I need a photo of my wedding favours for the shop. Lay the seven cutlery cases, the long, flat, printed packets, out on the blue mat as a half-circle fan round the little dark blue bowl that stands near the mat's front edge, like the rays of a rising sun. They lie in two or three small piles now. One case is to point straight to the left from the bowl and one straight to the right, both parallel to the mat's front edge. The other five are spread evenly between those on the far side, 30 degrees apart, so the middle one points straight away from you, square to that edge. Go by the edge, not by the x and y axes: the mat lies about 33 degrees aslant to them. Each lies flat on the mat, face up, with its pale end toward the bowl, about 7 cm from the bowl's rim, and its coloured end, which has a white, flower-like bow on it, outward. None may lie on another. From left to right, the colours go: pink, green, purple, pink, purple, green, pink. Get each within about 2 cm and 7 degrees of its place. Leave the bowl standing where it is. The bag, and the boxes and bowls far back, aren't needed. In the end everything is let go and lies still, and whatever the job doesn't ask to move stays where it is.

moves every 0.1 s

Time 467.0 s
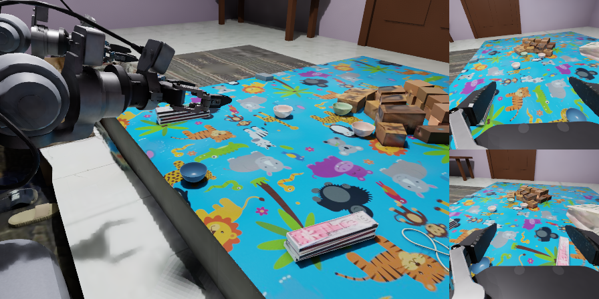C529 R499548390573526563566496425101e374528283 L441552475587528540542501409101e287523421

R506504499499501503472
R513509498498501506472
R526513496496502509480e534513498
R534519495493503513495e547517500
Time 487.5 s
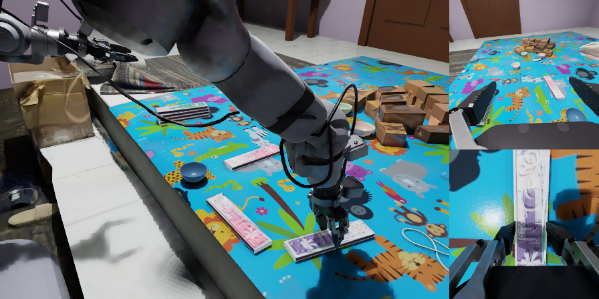C529 R561631381524597508536499407048e484503328 L441552475587528540542501409101e287523421

R500501501500500500460
R499496501
R499491501
R498483505499494499490
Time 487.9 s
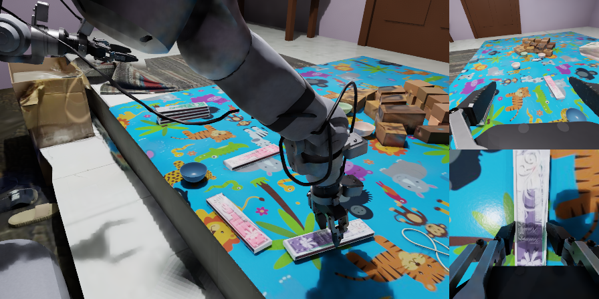C529 R561629381524597507537498407048e485501327 L441552475587528540542501409101e287523421

R497477511498489498490
R492479518497481498490
R488484522496475497490e510476503
R487486523495473497490e511474507
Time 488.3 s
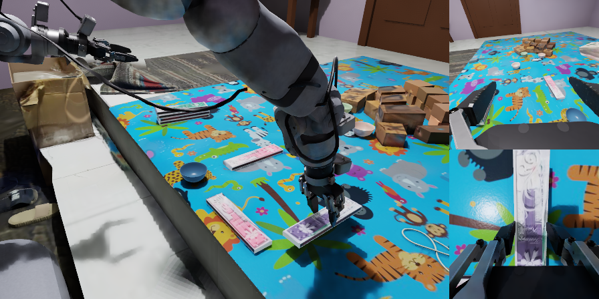C529 R558621388526596510562492422048e488493325 L441552475587528540542501409101e287523421

R488485521493471496490
R487485523494472495490
R486487524494472496490
R486488523494472496490
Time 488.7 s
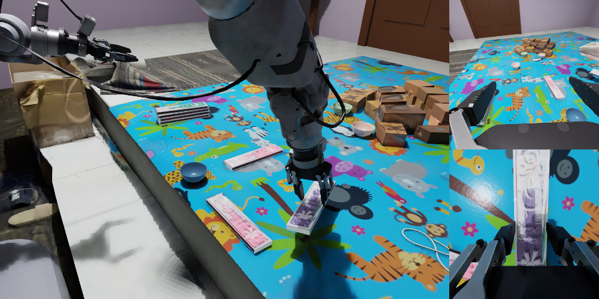C529 R553616397528595512587481455048e491485329 L441552475587528540542501409101e287523421

R488487524494473495490
R487488523494473495490e505476520
R487489524494472495490e504477523
R489490521493472494490
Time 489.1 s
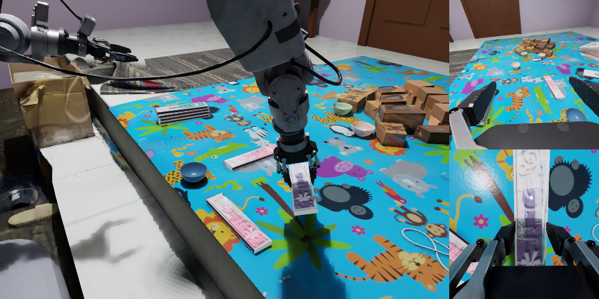C529 R547611407530594516596471495048e493477337 L441552475587528540542501409101e287523421

R489492520493473495490
R487494521493473495490
R489493522493473494490
R488495521493473494490
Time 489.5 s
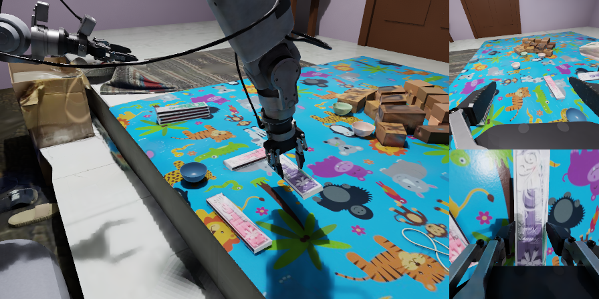C529 R542609416531593518586465536048e492471346 L441552475587528540542501409101e287523421

R488496522493473494490
R488497521493473494490
R488497521493473493490
R489499521493474493490
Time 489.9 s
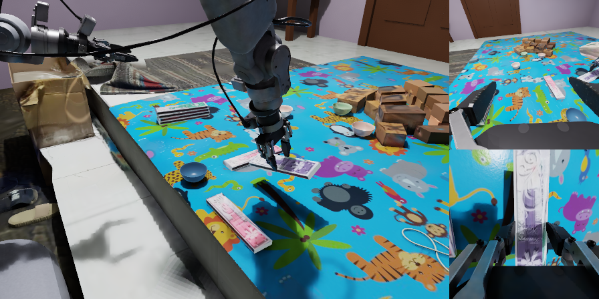C529 R537608425532592522561463570048e490468356 L441552475587528540542501409101e287523421

R488500521492474493490e495500518
R489500521492474493490e495502515
R488501523494475494490
R487503522493475493490
